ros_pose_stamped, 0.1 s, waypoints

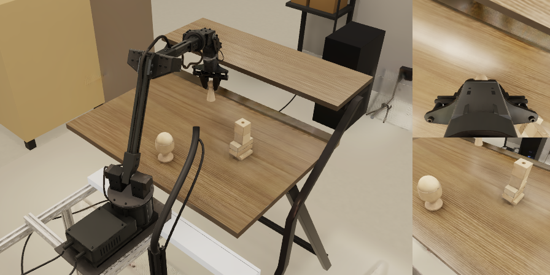R 415 117 115, 17 6 -98, 37 -93 1, 19. Camera -478 -615 792, 61 52 -60, 64 -77 0
pose: {position: {x: 0.4149, y: 0.1171, z: 0.1150}, orientation: {x: -0.978, y: -0.188, z: -0.090, w: 0.013}}
gripper: {position: 0.0191}

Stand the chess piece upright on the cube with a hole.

pose: {position: {x: 0.3704, y: 0.0145, z: 0.1750}, orientation: {x: -0.980, y: -0.164, z: -0.110, w: 0.022}}
gripper: {position: 0.0057}
